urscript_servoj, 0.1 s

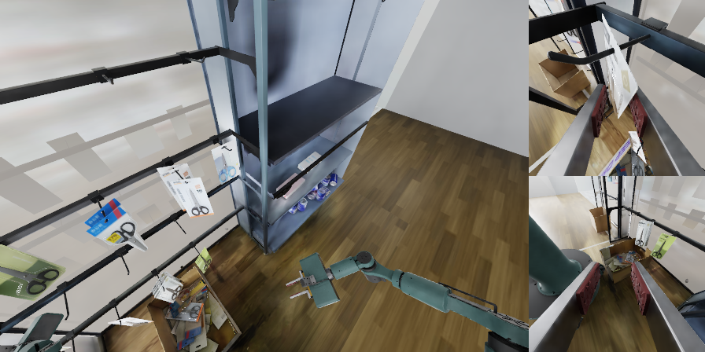R joints 146 -73 12 47 -50 55 -120, 444 -98 621, -23 85 -48, 96 26 0, 30. L joints -66 -51 117 -124 33 105 -137, 284 685 688, 0 80 -60, 100 0 -1, 21. Base. Camera 303 0 1383, 68 0 -73, 0 -100 0
servoj([2.5466, -1.2782, 0.2085, 0.8199, -0.8811, 0.9525, -2.0988]) # right
rq_move(165) # right
servoj([-1.1583, -0.8977, 2.0364, -2.1573, 0.5749, 1.8403, -2.3844]) # left
rq_move(193) # left
set_base([0.000, 0.000, 0.0000])

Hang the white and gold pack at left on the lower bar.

rq_move(166) # right
servoj([-1.1499, -0.8945, 2.0294, -2.1573, 0.5735, 1.8323, -2.3884]) # left
rq_move(190) # left
set_base([0.000, 0.000, 0.0001])
